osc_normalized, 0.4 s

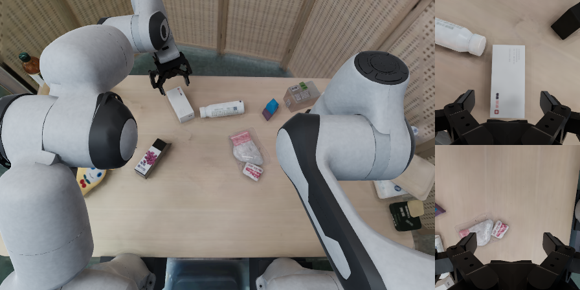R 327 -241 298, -1 -2 -100, -100 -5 1, 85. L 631 135 100, -30 -16 -94, -48 88 1, 85. Camera 104 -18 903, 36 -1 -93, 3 -100 2

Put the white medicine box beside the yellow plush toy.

[0.000, 0.000, 0.000, 0.000, 0.000, 0.000, -1.00, -0.066, -0.031, -0.221, 0.000, -0.005, -0.027, -1.00]
